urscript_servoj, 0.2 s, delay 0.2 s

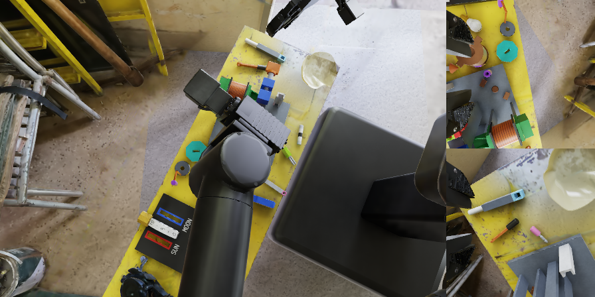R joints -46 -76 71 -113 42 -21 37, 397 -241 123, 30 34 -89, 30 85 42, 36. L joints -97 50 -110 -122 147 21 63, 383 107 210, 24 -9 -97, -21 -98 4, 46. Camera 314 268 913, 9 -18 -98, -90 -44 0
servoj([-0.8103, -1.3238, 1.2338, -1.9683, 0.7273, -0.3683, 0.6453]) # right
rq_move(144) # right
servoj([-1.7003, 0.8716, -1.9170, -2.1351, 2.5741, 0.3637, 1.1052]) # left
rq_move(114) # left

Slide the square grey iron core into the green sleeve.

servoj([-0.8398, -1.2164, 1.2577, -1.9208, 0.8575, -0.3788, 0.7564]) # right
rq_move(146) # right
servoj([-1.7189, 1.0802, -1.8935, -2.2102, 2.4519, 0.5978, 1.0238]) # left
rq_move(112) # left
